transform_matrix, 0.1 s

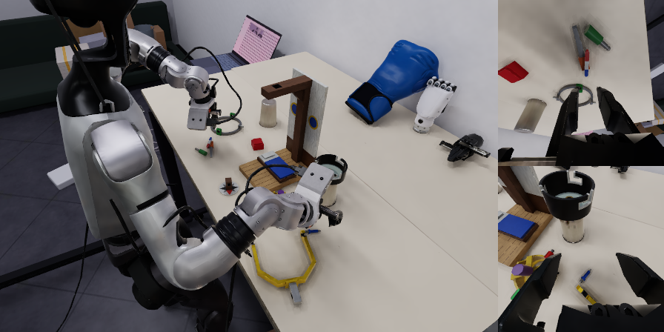R 342 -215 72, 76 30 -58, 39 -92 4, 82. L 260 203 67, 16 19 -97, -79 61 -1, 26. Camera -11 -546 585, 36 67 -65, 88 -48 -1
right matrix: 0.523 0.389 0.758 0.342 0.254 -0.920 0.297 -0.215 0.813 0.037 -0.581 0.072; gripper: 0.082
left matrix: -0.589 -0.793 0.156 0.260 -0.770 0.609 0.188 0.203 -0.244 -0.010 -0.970 0.067; gripper: 0.026

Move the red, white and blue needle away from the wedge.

left matrix: -0.590 -0.793 0.150 0.259 -0.770 0.609 0.191 0.203 -0.243 -0.003 -0.970 0.065; gripper: 0.027
